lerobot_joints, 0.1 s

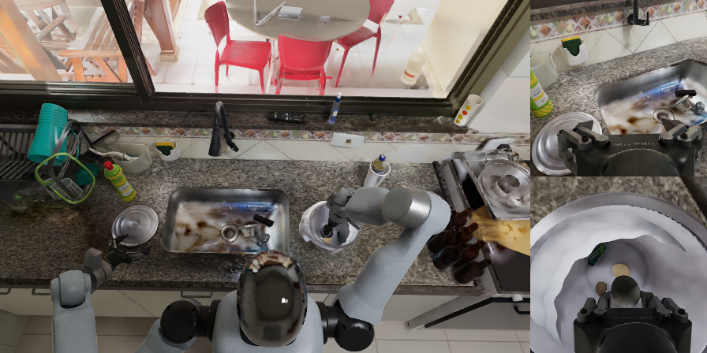R joints -103 -70 36 114 -70 24 17, 402 -249 239, 6 7 -100, -79 62 0, 44. L joints 142 -54 -114 -122 -52 35 52, 301 461 373, 76 -30 -58, -38 -92 -3, 102. Camera -157 19 1479, 56 -1 -83, 1 -100 2
{"right_j1.pos": -103.4, "right_j2.pos": -69.9, "right_j3.pos": 36.2, "right_j4.pos": 114.2, "right_j5.pos": -69.6, "right_j6.pos": 24.4, "right_j7.pos": 17.3, "right_grip.pos": 43, "left_j1.pos": 142.0, "left_j2.pos": -53.5, "left_j3.pos": -114.3, "left_j4.pos": -122.3, "left_j5.pos": -51.8, "left_j6.pos": 34.6, "left_j7.pos": 52.1, "left_grip.pos": 100}

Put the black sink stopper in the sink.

{"right_j1.pos": -94.8, "right_j2.pos": -70.8, "right_j3.pos": 36.5, "right_j4.pos": 114.7, "right_j5.pos": -69.8, "right_j6.pos": 28.7, "right_j7.pos": 23.7, "right_grip.pos": 0, "left_j1.pos": 142.0, "left_j2.pos": -53.5, "left_j3.pos": -114.3, "left_j4.pos": -122.3, "left_j5.pos": -51.8, "left_j6.pos": 34.6, "left_j7.pos": 52.1, "left_grip.pos": 100}
